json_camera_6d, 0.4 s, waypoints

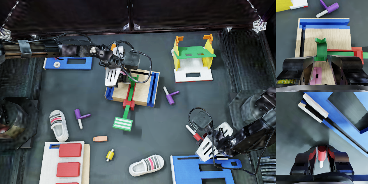R 237 182 810, -23 15 96, -75 60 -27, 16. L -34 -53 839, 52 39 76, -16 92 -36, 19. Camera 837, -1 -39 -92
{"right": {"position": [0.237, 0.182, 0.810], "rotation": [0.622, 0.783, 0.028, -0.748, 0.604, -0.274], "gripper": 0.016}, "left": {"position": [-0.034, -0.053, 0.839], "rotation": [0.837, -0.064, -0.543, -0.160, 0.921, -0.356], "gripper": 0.019}}

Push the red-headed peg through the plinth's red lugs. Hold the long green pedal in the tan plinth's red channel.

{"right": {"position": [0.237, 0.182, 0.810], "rotation": [0.622, 0.783, 0.028, -0.748, 0.604, -0.274], "gripper": 0.000}, "left": {"position": [-0.032, -0.053, 0.835], "rotation": [0.833, -0.055, -0.551, -0.169, 0.923, -0.347], "gripper": 0.000}}
